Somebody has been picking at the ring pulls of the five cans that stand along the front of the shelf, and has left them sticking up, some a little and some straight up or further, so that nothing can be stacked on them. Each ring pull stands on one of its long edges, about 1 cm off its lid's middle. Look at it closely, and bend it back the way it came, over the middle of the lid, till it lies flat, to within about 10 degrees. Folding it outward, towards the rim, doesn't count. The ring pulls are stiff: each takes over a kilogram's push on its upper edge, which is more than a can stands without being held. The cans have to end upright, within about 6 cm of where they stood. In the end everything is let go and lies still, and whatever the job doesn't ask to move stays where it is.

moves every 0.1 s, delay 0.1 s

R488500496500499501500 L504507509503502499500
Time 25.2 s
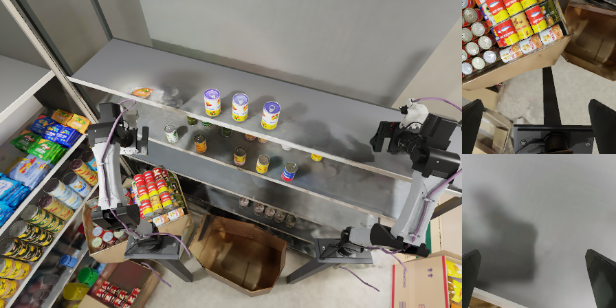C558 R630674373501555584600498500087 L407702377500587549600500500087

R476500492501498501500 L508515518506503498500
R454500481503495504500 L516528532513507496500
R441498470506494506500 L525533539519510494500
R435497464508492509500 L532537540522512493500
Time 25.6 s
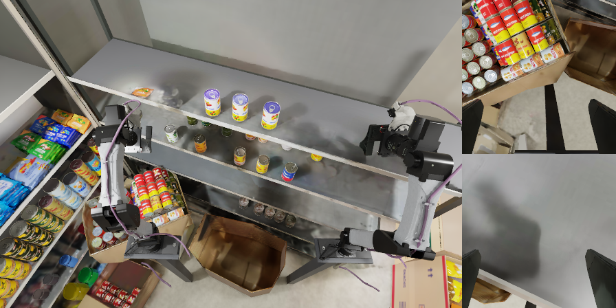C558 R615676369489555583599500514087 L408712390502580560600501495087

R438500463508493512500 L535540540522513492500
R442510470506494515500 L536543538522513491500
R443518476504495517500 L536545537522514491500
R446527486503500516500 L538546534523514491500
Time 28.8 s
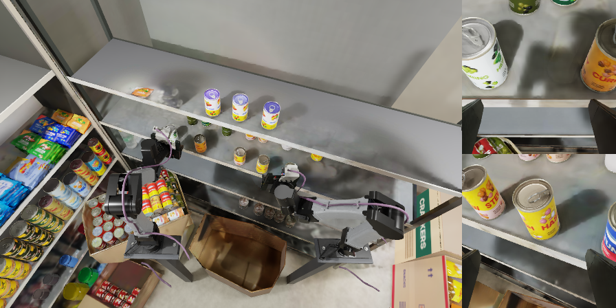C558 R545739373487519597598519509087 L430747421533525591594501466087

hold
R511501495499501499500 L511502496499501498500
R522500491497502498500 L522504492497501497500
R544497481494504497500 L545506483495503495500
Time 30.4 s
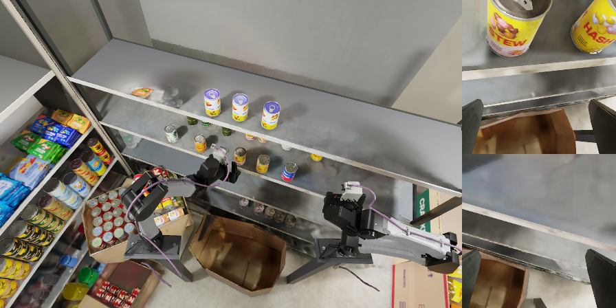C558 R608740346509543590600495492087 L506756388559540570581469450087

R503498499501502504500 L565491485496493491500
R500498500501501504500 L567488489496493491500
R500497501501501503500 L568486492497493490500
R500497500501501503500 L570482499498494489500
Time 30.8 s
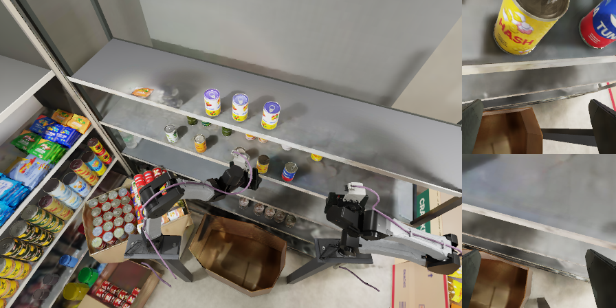C558 R609740346509543590600496491087 L531755380563539568577460451087

R500497500501501503500 L570481504499495489500
R500497501501501503500 L559484513499495490500
R499497501501501503500 L548487519500496492500
R499497501 L529493520500496495500
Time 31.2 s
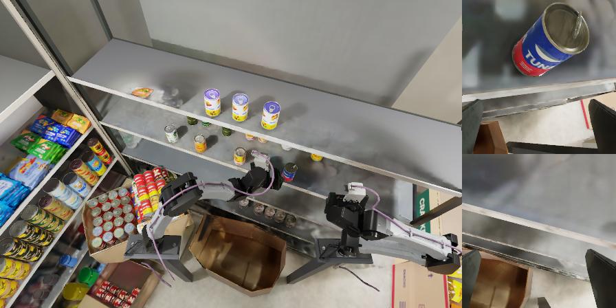C558 R609740345509543590600496491087 L553752381567533567573451452087

R499497501 L518496518501496498500
R500497501 L507497513501496499500
R499497501 L503496510501496499500
R499497501 L500496509501497500500
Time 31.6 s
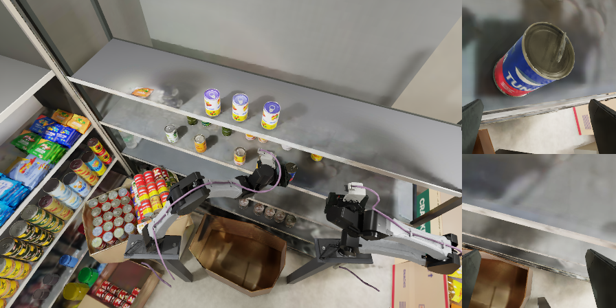C558 R609740345509543590600496491087 L558752383567532567572449453087

R499497501 L500495509501497500500
R499497501 L500495509502497500500
R499497501 L501496508502497500500
R499497501 L500496508501497500500
R499497501 L500496508501497500500
R499497501 L500495508501497500500
R499497501 L500495508502497500500
R499497501 L500495509502497500500
R499497500 L500495509502497500500
R500497500 L501495508501497499500
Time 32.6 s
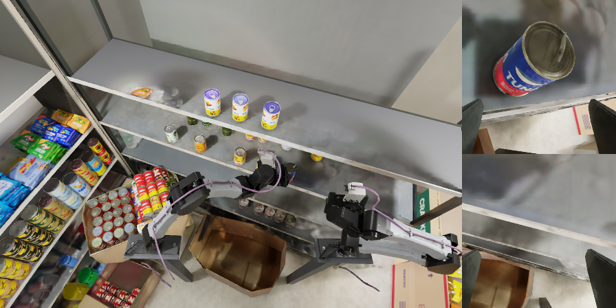C558 R608740346509543590600497491087 L558752383567533567572449453087

R500497500 L501495508501497499500
R501497500 L500495508501497500500
R500497500 L501495508502497500500
R500497500 L501495508502497500500
R500497500 L500495509502497500500
R501497500 L500496509501497500500
R501497500 L500495509502497500500
R501498500 L500496508502497500500
R501498500 L500496508501497500500
R501497500 L500496508501497500500
R501498500 L500496508502497500500
R500497500 L500496508502497500500
R500497500 L503496512502495500500
R501498500 L506496515501494500500
R501498500 L509497519501493500500
R501498500 L510497521502491500500
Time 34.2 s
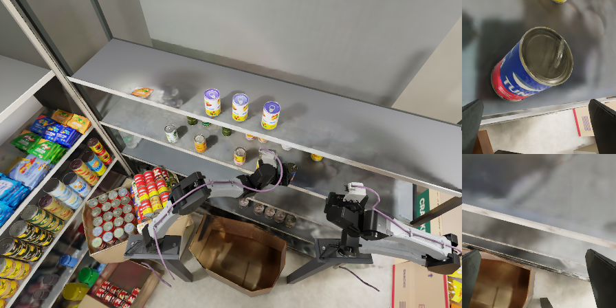C558 R608740346509543590600498491087 L560752385566533568573449454087

R501498500 L510497522502491500500
R501498500 L509497523502490500500
R500498500 L507496521502491500500
R500498500 L506496519502491500500
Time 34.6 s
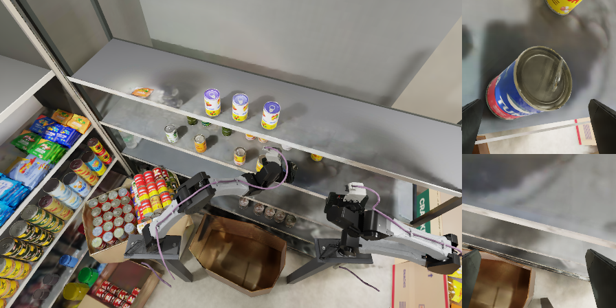C558 R608740346509543590600498491087 L564753389562532571575449458087

R501498500 L503496516502492500500
R501498500 L501496514502493500500
R501498500 L499496511501494500500
R501498500 L498497510501495500500
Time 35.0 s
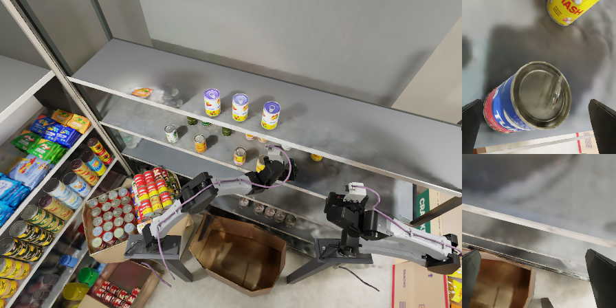C558 R608740346509543590600498491087 L565752391560532573576449460087

R500498500 L498497509501496500500
R500498500 L498497509502496500500
R501498501 L498497509502496500500
R501498501 L498497509502496500500
R500498500 L498497509502496500500
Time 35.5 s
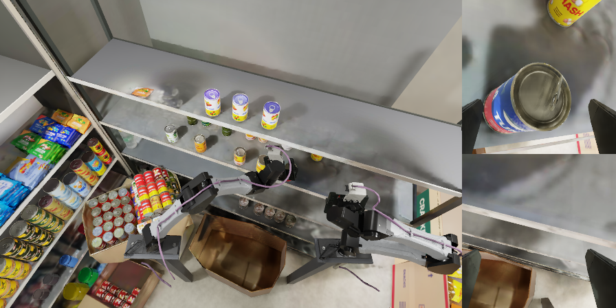C558 R608740346508543590600499491087 L565752391560532573576449460087

L498497509502496500500
L498497509501496500500
L498497509501496500500
L498497509502496500500
L498497508502496500500
L498497508502496500500
L498497509502496500500
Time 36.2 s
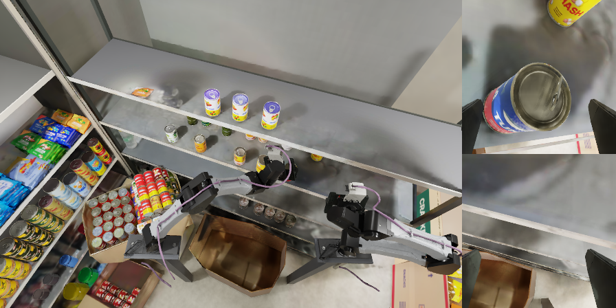C558 R608740346509543590600498491087 L565752391560532573576449460087

L498497509502496500500
L498497509501496500500
L498497509501496500500
L498497509502496500500
L498497508502496500500
L498497509502496500500
L498497509502496500500
L498497509502496500500
L498497509502496500500
L498497509501496500500
L498497509502496500500
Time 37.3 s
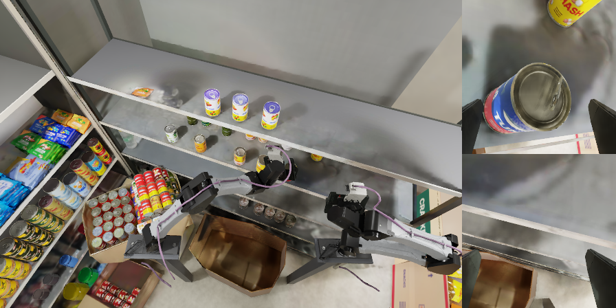C558 R608739346508543590600499491087 L565752391560532574576449460087

L498497507501497500500
L498498506501497501500
L499498506501497500500
L499498506501497500472
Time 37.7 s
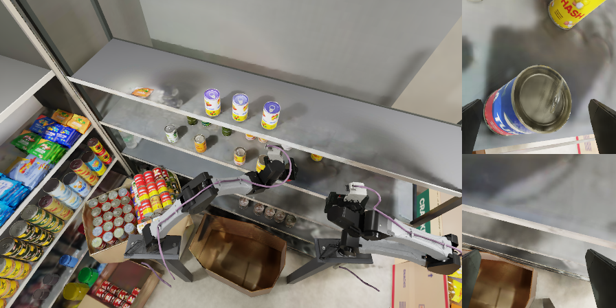C558 R608739346508543590600499491087 L565752392559532574577449461087

L498499506501497500472
L498498506501497500484
L499498505
L499498505
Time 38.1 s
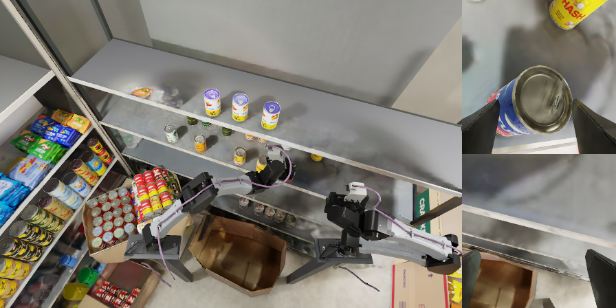C558 R608739346508543590600499491087 L565752392559532574577449461059

L499498506
L498498506501498500460
L499498506501498500460
L499497505501498500474
L499497504501498500481
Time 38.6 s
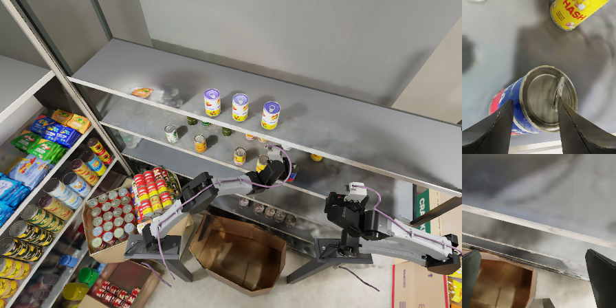C558 R608739346508543590600499491087 L565752392558532575577449461036

L499497505501498500481
L499497505501498500481
L499497505501498500540
L499497505501498500540
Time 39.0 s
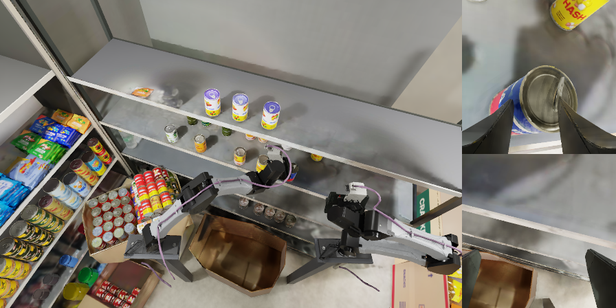C558 R608739346508543590600499491087 L565752392558532575577449461059

L499497505501498500540
L499498504501498501513
L499499503501499501507
L499501502
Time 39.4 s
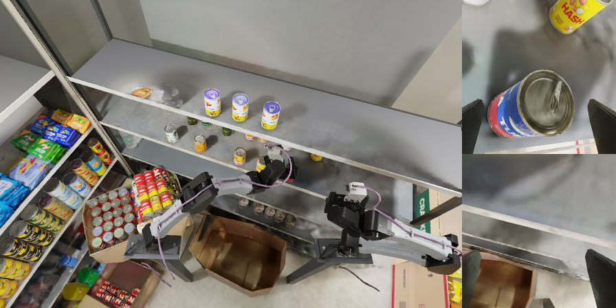C558 R608739346509543590600499491087 L565751392558531576577449462086

L499502501
hold
hold
hold
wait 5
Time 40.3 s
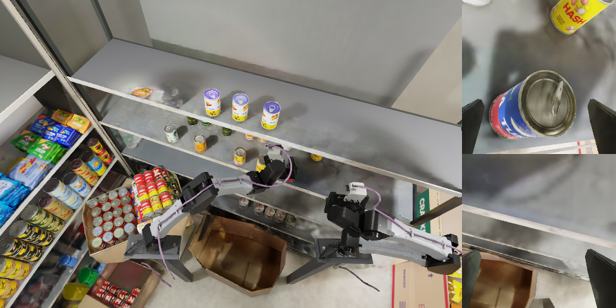C558 R608739346509543590600499491087 L565752393558531576578450462086

hold
L500500500500500500465
L500500500500500500465
L500500500500500500480
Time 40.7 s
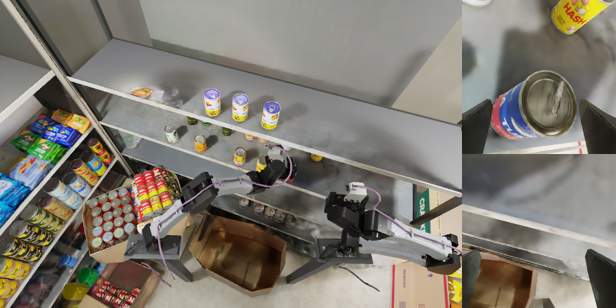C558 R608739346509543590600499491087 L565752393558531576578450462052

hold
hold
hold
L500500500500500500460
L500500500500500500460
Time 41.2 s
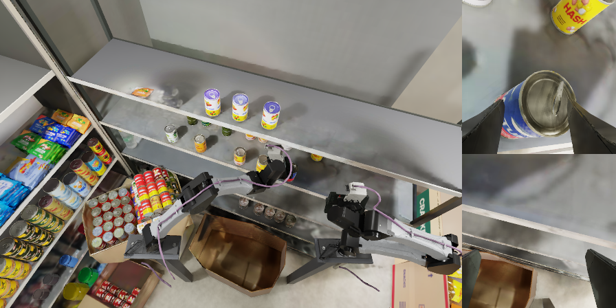C558 R608739346509543590600499491087 L565751393558531576578450462034

L500500500500500500476
L500502499499500500495
L500502499
hold
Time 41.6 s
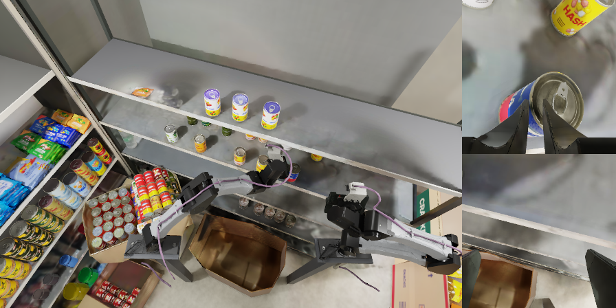C558 R608739346509543590600499491087 L565751393557531576578450462011

hold
L500502499499500500540
L500501499499500500540
L500501499499500500540
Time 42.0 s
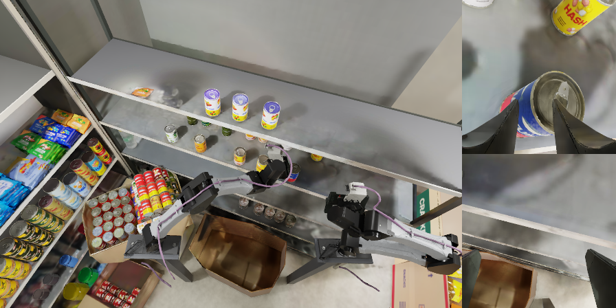C558 R608739346509543590600499491087 L565752393557531576578450462050

L500500499500500499537
L501499500500500499529
L500499500500500499511
hold
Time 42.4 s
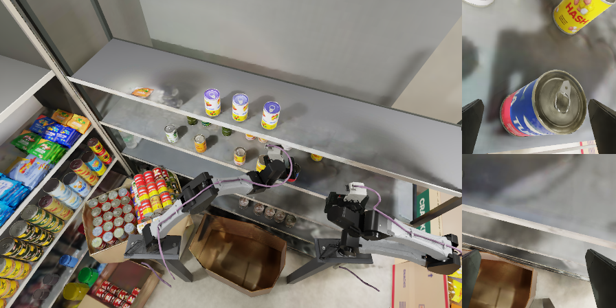C558 R608739346509543590600499491087 L565752393557532576578451462086

hold
hold
hold
hold
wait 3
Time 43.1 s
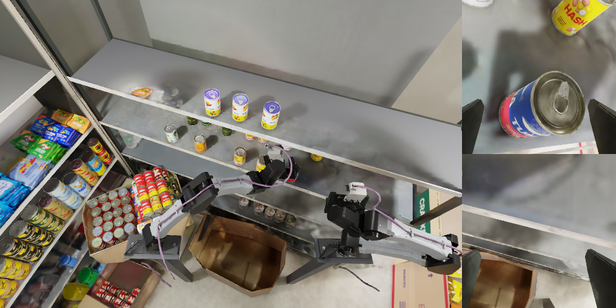C558 R608739346509543590600499491087 L565751393557531576578450462086

hold
L503503499
L507504499499498500500
L508504499
L507501500
L506496499
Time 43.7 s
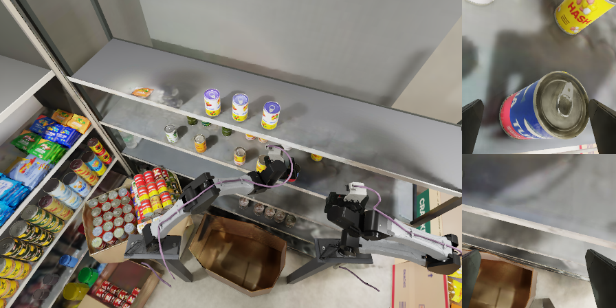C558 R608739346509543590600499491087 L566754393556532576579450463086

L505493499
L504493499
L503495499
L504495499
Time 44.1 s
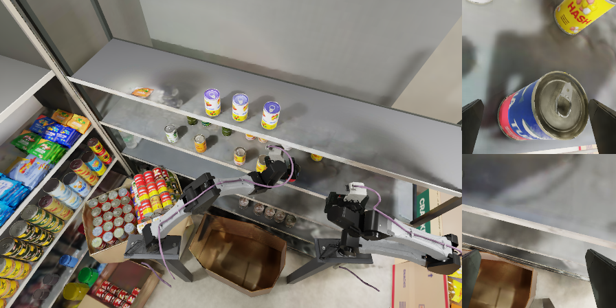C558 R608739346509543590600499491087 L566753393556532577578450464086

L504495499
L504495499
L504495499
L503496499
L503496499
L502497499
L502497499
L502497499
L502497499
L502497499
L502498499
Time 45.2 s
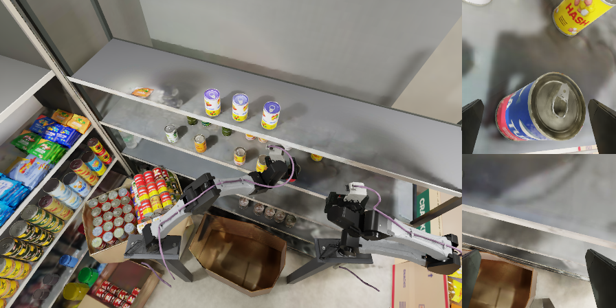C558 R608739346509543590600499491087 L567753393556531577578450464086

hold
hold
hold
hold
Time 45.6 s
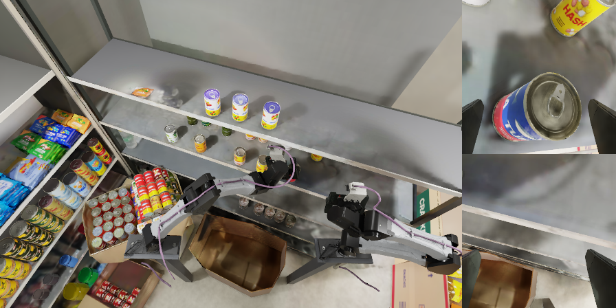C558 R608739346509543590600499491087 L567753393556531577579450464086

hold
hold
hold
L500499501500499500462
L500499501500499500462
